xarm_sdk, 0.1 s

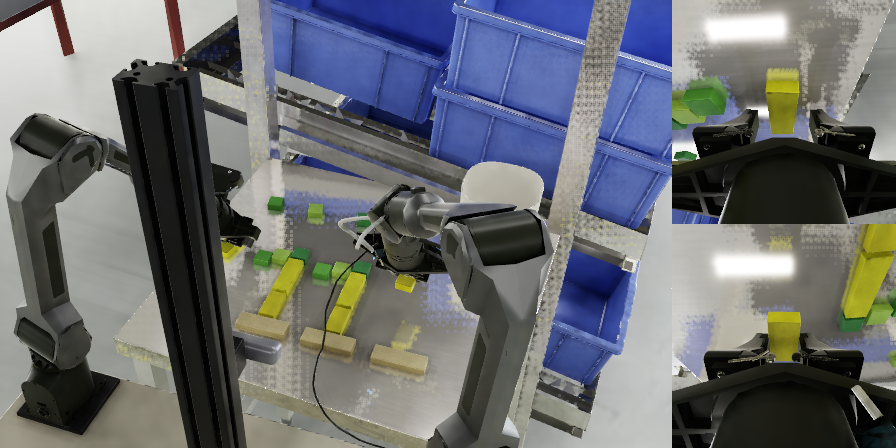R 325 -132 82, 47 1 -88, 5 100 4, 26. L 379 213 20, 53 -7 -85, 12 99 0, 54. Camera -555 -334 887, 74 27 -62, 34 -94 -1
right.set_servo_cartesian([324.6, -132.4, 81.9, 177.5, 28.1, 175.9])
right.set_gripper_position(261)
left.set_servo_cartesian([378.5, 213.3, 20.0, -179.8, 32.2, 173.3])
left.set_gripper_position(539)

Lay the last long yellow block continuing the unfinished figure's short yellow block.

right.set_servo_cartesian([262.7, -148.0, 66.3, 174.6, 28.8, 178.7])
right.set_gripper_position(153)
left.set_servo_cartesian([378.6, 213.4, 19.0, -180.0, 31.7, 173.2])
left.set_gripper_position(147)
